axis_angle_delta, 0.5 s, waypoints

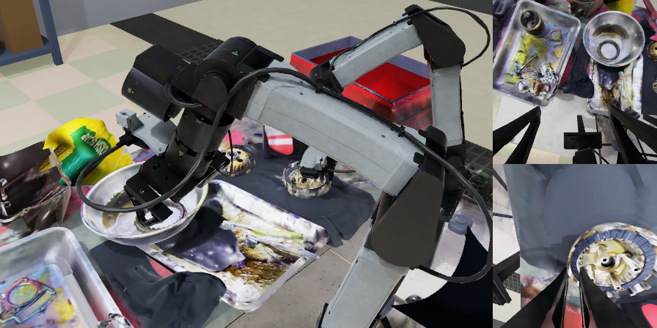R 251 -159 48, -13 -4 -99, 98 15 -14, 19. L 275 357 309, 45 1 -89, 2 -100 0, 98. Camera -112 740 741, 46 -68 -57, -83 -55 0

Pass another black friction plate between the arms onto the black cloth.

right position: 1.9 0.8 6.7; rotation: 0.46 -0.89 -0.03 14.3; gripper: 0.1
left position: 0.0 0.0 0.0
